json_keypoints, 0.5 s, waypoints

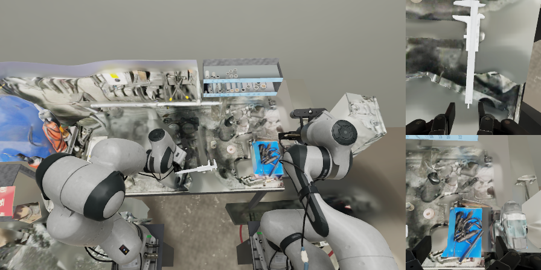R 350 -385 409, 49 -2 -87, 0 -100 2, 89. L 358 127 108, 3 -16 -99, -98 -20 0, 36. Camera -119 10 1221, 51 -1 -86, -3 -100 0
{"right": {"points": [290.8, -382.0, 513.7, 350.1, -329.9, 408.1, 349.8, -439.1, 410.6]}, "left": {"points": [353.6, 147.1, 226.5, 330.3, 121.9, 108.2, 384.9, 133.1, 108.2]}}

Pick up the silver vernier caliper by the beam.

{"left": {"points": [356.4, 135.0, 206.0, 331.2, 111.7, 87.6, 387.0, 120.1, 87.5]}}
